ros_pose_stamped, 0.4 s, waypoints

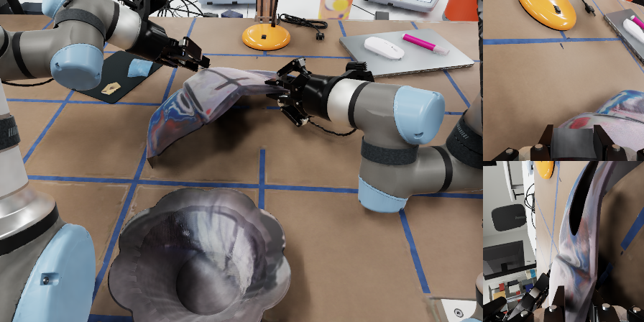R 507 -15 87, 67 65 -34, -33 -15 -93, 22. L 618 154 71, 38 -69 -62, -46 -72 51, 39. Camera -68 11 481, 68 5 -73, 6 -100 -1
right_pose: {position: {x: 0.5071, y: -0.0148, z: 0.0867}, orientation: {x: -0.734, y: 0.365, z: -0.190, w: 0.540}}
right_gripper: {position: 0.0220}
left_pose: {position: {x: 0.6184, y: 0.1541, z: 0.0706}, orientation: {x: 0.886, y: -0.155, z: 0.275, w: 0.339}}
left_gripper: {position: 0.0388}

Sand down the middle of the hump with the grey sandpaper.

right_pose: {position: {x: 0.5070, y: -0.0148, z: 0.0868}, orientation: {x: -0.734, y: 0.365, z: -0.190, w: 0.540}}
right_gripper: {position: 0.0003}
left_pose: {position: {x: 0.6221, y: 0.1576, z: 0.0691}, orientation: {x: 0.887, y: -0.152, z: 0.269, w: 0.343}}
left_gripper: {position: 0.0000}
